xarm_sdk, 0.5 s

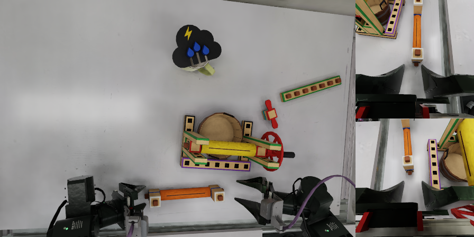R 197 -103 56, 2 90 -45, 100 -2 -1, 53. L 187 191 51, 5 -89 -44, -100 -6 1, 47. Camera 449 208 702, -5 -17 -98, 4 -99 16
right.set_servo_cartesian([197.1, -103.4, 55.7, -179.2, -63.6, 87.9])
right.set_gripper_position(516)
left.set_servo_cartesian([186.9, 190.7, 50.7, 179.0, -63.7, -85.6])
left.set_gripper_position(463)

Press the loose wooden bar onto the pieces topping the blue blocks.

right.set_servo_cartesian([204.4, -150.7, 70.6, -178.7, -61.6, 70.8])
right.set_gripper_position(521)
left.set_servo_cartesian([228.5, 224.6, 90.7, 178.1, -67.5, -79.9])
left.set_gripper_position(478)
